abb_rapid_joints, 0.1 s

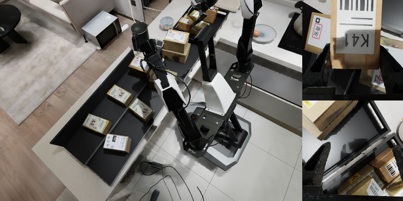R joints -10 83 -100 53 35 -58, 391 -285 234, 48 43 -76, 81 -55 20, 82. L joints -37 90 -105 42 7 46, 407 129 236, 51 -45 -73, -85 -40 -35, 56. Camera -2 564 929, 33 -28 -90, -79 -60 -11
T_ROB_R: MoveAbsJ [-9.8,83.1,-100.0,52.9,35.0,-57.8], vmax, fine, tool0;
T_ROB_R: g_MoveTo 82.2;
T_ROB_L: MoveAbsJ [-37.4,90.5,-105.4,41.7,7.1,45.8], vmax, fine, tool0;
T_ROB_L: g_MoveTo 56.1;

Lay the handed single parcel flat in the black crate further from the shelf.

T_ROB_R: MoveAbsJ [9.2,84.4,-107.4,54.5,26.2,-58.7], vmax, fine, tool0;
T_ROB_R: g_MoveTo 85.6;
T_ROB_L: MoveAbsJ [-42.4,92.3,-109.8,44.6,6.0,54.2], vmax, fine, tool0;
T_ROB_L: g_MoveTo 15.3;
